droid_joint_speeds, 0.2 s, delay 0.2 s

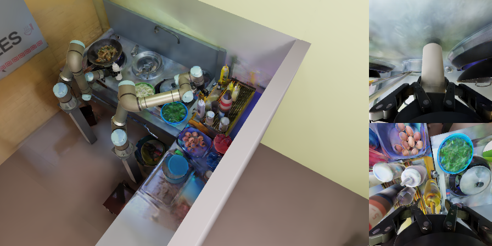R joints 51 -70 63 -96 -82 -32, 642 -673 385, 26 -3 -97, 10 100 0, 73. L joints 41 -58 150 -242 -52 -20, 514 235 122, 91 -9 -40, 10 99 0, 63. Camera -435 -1386 1998, 41 34 -85, 64 -77 0

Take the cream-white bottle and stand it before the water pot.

[0.00, 0.01, 0.00, 0.00, 0.00, 0.00, 0.63, 0.00, 0.01, 0.00, -0.01, 0.00, -0.01, 0.00]
